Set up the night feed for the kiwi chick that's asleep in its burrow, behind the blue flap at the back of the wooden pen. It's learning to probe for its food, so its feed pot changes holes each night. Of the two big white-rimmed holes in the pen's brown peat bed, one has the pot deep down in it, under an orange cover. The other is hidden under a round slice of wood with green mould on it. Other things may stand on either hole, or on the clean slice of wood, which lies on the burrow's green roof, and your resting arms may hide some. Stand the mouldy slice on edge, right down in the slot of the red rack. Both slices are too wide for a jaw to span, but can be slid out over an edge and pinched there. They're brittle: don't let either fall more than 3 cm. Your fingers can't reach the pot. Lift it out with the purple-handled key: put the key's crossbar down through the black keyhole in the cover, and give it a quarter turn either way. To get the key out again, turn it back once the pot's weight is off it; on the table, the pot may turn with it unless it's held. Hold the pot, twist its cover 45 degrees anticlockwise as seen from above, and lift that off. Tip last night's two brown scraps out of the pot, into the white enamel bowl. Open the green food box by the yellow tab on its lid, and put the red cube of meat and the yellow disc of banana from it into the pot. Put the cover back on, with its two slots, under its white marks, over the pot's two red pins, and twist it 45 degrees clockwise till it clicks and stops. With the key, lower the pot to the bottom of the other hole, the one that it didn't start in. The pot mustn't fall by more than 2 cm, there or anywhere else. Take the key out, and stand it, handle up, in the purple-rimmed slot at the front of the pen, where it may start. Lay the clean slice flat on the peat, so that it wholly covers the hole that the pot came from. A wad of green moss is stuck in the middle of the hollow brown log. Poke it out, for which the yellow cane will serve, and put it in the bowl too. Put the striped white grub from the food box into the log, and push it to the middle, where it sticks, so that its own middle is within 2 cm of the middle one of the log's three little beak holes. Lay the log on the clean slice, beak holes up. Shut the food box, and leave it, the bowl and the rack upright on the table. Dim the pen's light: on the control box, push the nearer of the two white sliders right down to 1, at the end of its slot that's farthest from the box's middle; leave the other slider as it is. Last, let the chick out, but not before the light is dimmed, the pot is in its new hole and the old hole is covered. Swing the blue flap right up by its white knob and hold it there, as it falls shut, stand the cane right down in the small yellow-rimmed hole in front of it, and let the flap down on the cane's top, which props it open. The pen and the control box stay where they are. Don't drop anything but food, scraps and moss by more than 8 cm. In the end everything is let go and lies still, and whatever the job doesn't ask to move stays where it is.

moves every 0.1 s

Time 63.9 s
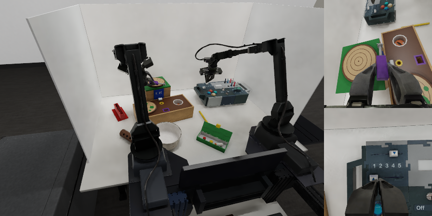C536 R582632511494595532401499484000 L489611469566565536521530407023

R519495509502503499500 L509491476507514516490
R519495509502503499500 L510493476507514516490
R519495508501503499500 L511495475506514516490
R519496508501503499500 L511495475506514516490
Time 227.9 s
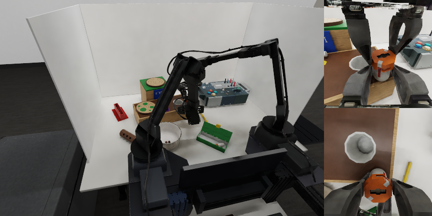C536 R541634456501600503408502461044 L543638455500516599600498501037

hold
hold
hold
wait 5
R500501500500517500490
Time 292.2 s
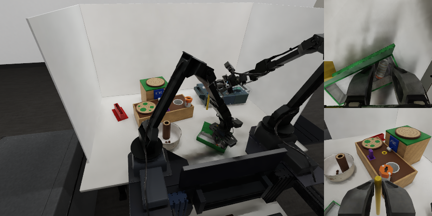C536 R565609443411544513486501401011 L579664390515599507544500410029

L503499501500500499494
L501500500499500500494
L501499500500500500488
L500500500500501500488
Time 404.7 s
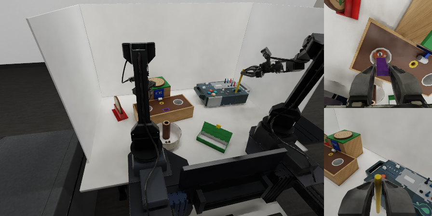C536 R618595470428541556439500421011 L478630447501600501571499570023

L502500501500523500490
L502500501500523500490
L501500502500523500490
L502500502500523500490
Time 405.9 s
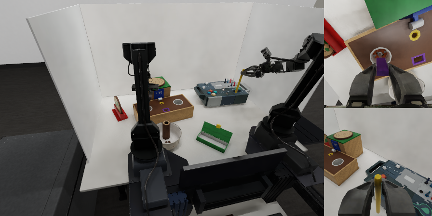C536 R618595470428541556439500421011 L479630447501600501600499492023

L502500501500523500490
L502500501500523500490
L502500501500523500490
L502500501500523500490
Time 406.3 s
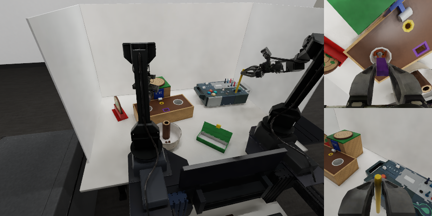C536 R618595470428541556439500421011 L479630447501600501593500464023

L502500500500515500490
L502500500500507500490
hold
L502500500
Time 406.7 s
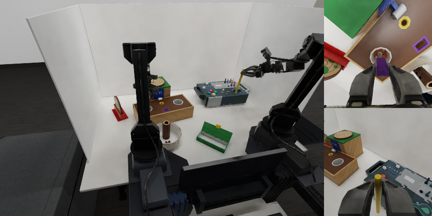C536 R618595470428541556439500421011 L479630447501600501590500456023

L502500501
hold
hold
hold
hold
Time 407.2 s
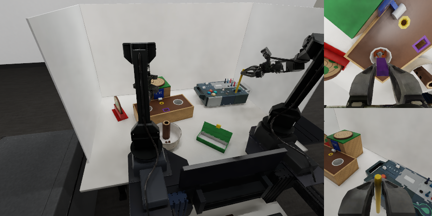C536 R618595470428541556439500421011 L479630447501600501590500456023

L500486510504500500490
L500472521508500500490
L499473517507500500490
L499476511505500500490
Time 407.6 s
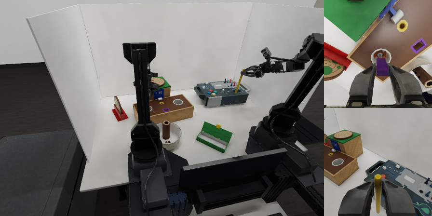C536 R618595470428541556439500421011 L480627449501600503589501455023

L499480506504500500490
L498484501502499500490
L498487502
L498489504
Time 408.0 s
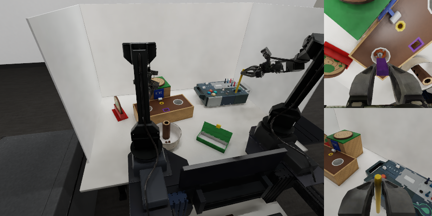C536 R618595470428541556439500421011 L480625449501600503589501455023

L498490504
L498490505
L498493502501499500490
L498496500
L498498499500499500490
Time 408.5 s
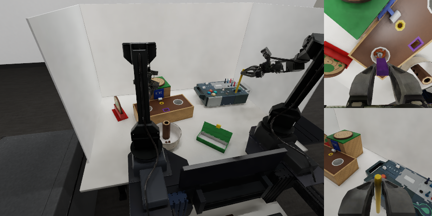C536 R618595470428541556439500421011 L480625448501600502589500455023

L498500497
L498502495499499500490
L498502496
L498499498
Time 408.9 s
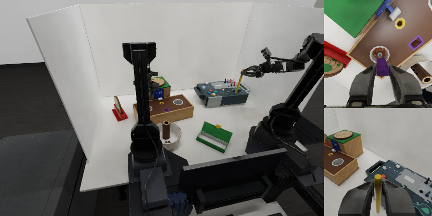C536 R618595470428541556439500421011 L480626447501600501589500455023

L498499499
L498498500
L498497501
L498497500
L498497501
L498497501
L498497501
L498497501
L498497501
L498497501
L498497501
L498497500
L498484503
L498471505502499500490
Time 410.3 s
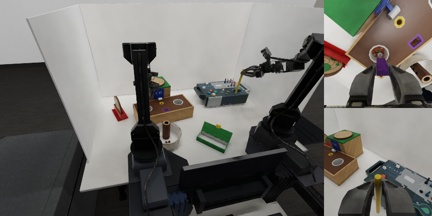C536 R618595470428541556439500421011 L480625446501600500589499455023

L497461506
L497458506503499500490
L508475499502492500490
L518492492501484500490
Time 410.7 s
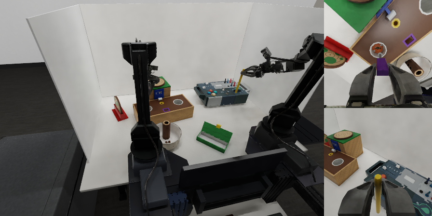C536 R618595470428541556439500421011 L482616446501600500592499460023

L525498492503480500490
L526499494504479500490
L524497498505478500490
L524497499505478500490
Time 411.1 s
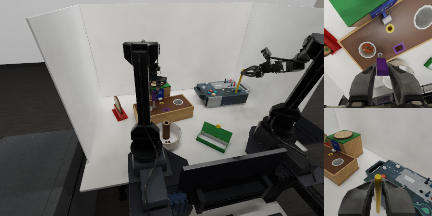C536 R618595470428541556439500421011 L491617444501600503599499486023

L524497499505478500490
L524497499505479500490
L522497499504480501490
L519497499504483501490
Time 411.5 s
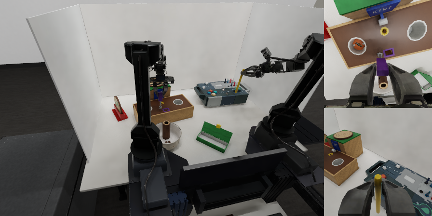C536 R618595470428541556439500421011 L501618443500600506599499512023

L514496500504486500490
L507496500503492500490
L505496501502493500490
L504497501502492500490
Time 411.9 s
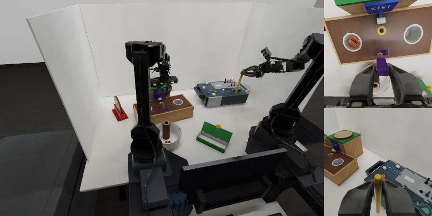C536 R618595470428541556439500421011 L505618443499600508597499523023

L506497500502492500490
L506497500502493501490
L506497500502493501490
L505498500502493500490
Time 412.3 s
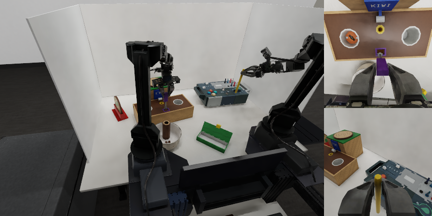C536 R618595470428541556439500421011 L508618443499600509595499531023

L503498500502495500490
L499497501502497501490
L498497501
L498496501
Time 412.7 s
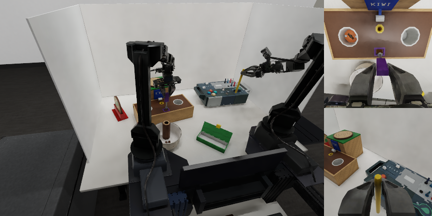C536 R618595470428541556439500421011 L509619442498600509594499534023

L497496501
L497496501
L497496502
L497496501
L497496502
L497496502
L497496501
L497496502
L497496502
L497496502
L497496502
L497496502
L497499502
L498502503
L498505502
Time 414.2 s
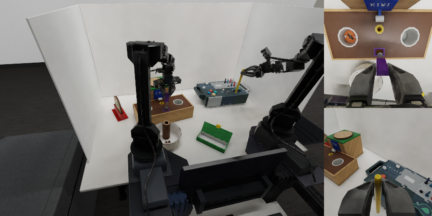C536 R618595470428541556439500421011 L509619443498599510594498534023

L498506501
L497508500
L497508501
L497505501
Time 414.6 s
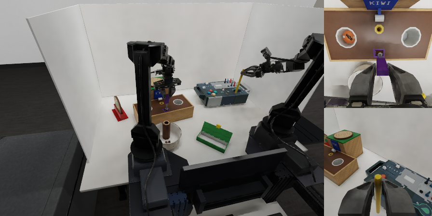C536 R618595470428541556439500421011 L509622443498599510594498533023

L497502501
L497501501
L497500501
L497500501
L497501501
L497501501
L497501501
L497500501
L497500501
L497500501
L498500501
L498500501
L497500501
L496499502
L496499502
L496499502
L497502502
L497505502
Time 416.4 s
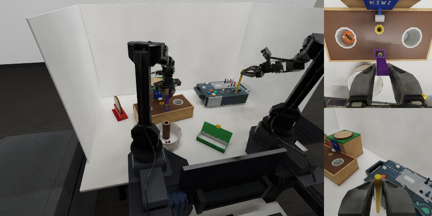C536 R618595470428541556439500421011 L509623443498599510594499534023

L497509502
L497510501
L497513501
L497514501
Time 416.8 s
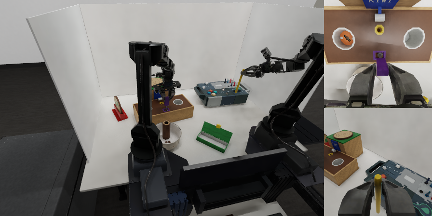C536 R618595470428541556439500421011 L509627443498599510594499533023

L497513501
L497508501
L496507501
L497506501
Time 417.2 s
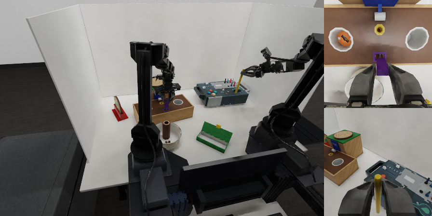C536 R618595470428541556439500421011 L509630443498599510594499533023

L497508501
L497508501
L496509501
L496505501
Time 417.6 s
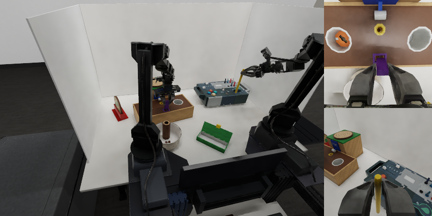C536 R618595470428541556439500421011 L509633443498599510594499533023

L497502501
L497500501
L497500501
L496500500
L496500500
L497500501
L497499501
L497499501
L497499501
L497499501
L497499501
L497499501
L497499501
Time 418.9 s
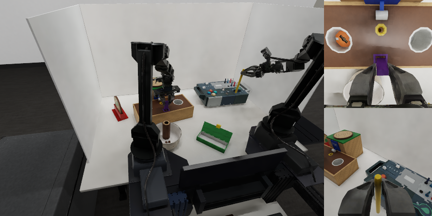C536 R618595470428541556439500421011 L508633443497599510594499534023

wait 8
L500503501
L500506501
L500509501
L500511501
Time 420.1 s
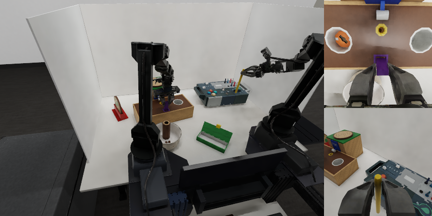C536 R618595470428541556439500421011 L508634443498599510594499534023

L500512500
L500512500
L500509500
L500506500500500501524
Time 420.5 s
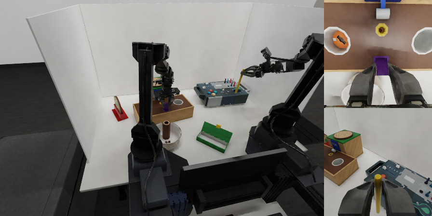C536 R618595470428541556439500421011 L508637443497599511594499534025

L500504501500500501524
L501504500500500500519
L502504499
L502503499
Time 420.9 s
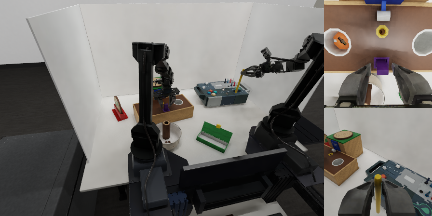C536 R618595470428541556439500421011 L508637444497599512594499535045

L502503498
L502503498
L502503498
L502503498
L502503498
L502503498
L502503498
L502503498
L502502498
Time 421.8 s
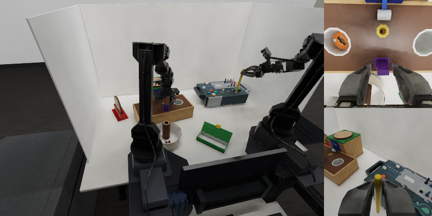C536 R618595470428541556439500421011 L508638444497599511594499535045

hold
L502500499
hold
hold
hold
L502500500
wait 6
L503488502501501500500
L506477503502501500500
L505468505503501500500
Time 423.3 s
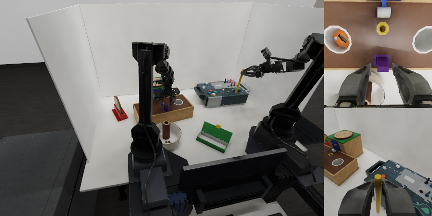C536 R618595470428541556439500421011 L508635443497599510594500534045

L504466506503501499500
L496470493503503500500
L489473480504505500500
L485476471503507501500
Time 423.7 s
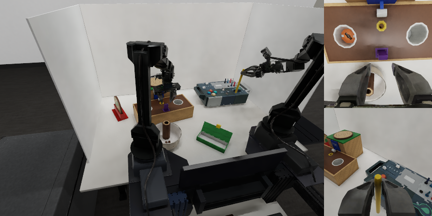C536 R618595470428541556439500421011 L508626438498599513595499530045

L488485479502505501500
L485488500502504501500
L481489518503504501500
L477486528504504500500
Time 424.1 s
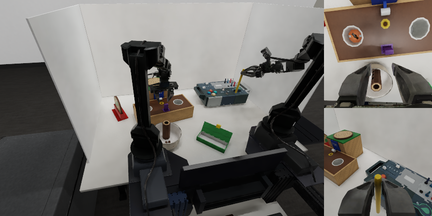C536 R618595470428541556439500421011 L503622437497599515597499523045

L476485532505503500500
L475486535504504500500
L475487536504505500500
L474486538504504500500
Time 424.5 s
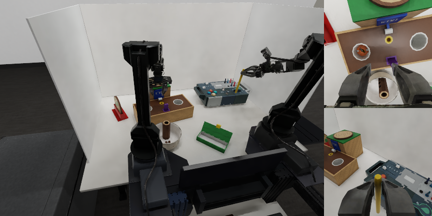C536 R618595470428541556439500421011 L495618448498598519599499516045

L480489528503502500500
L482489526504502500460
L482488528504503500460
L479486532504504501469
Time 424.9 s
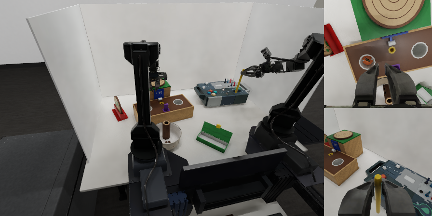C536 R618595470428541556439500421011 L489616456499598521599499512006

L477485534504503501489
L477485533505503500500
L477484533505503500500
L477484533505504500500
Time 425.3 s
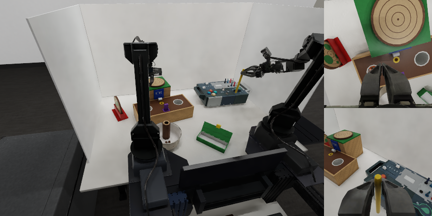C536 R618595470428541556439500421011 L482613466499597524600499506000

L477483533505504501500
L478486536505504501500
L477486540506504501500
L477488542506505500500
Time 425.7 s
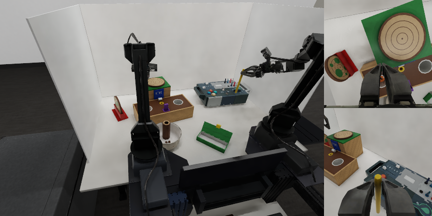C536 R618595470428541556439500421011 L476610478500596528600500500000

L482488532505503500500
L487493530505503500500
L492496531505503501500
L494498530505503501500
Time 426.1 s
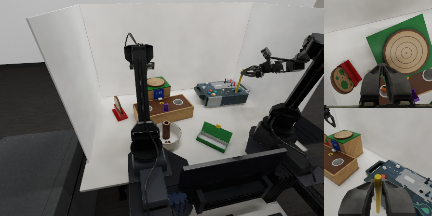C536 R618595470428541556439500421011 L473611488501595531600500495000

L495496527505503501500
L495494522505503500500
L496493519504502500500
L495491514504501500500
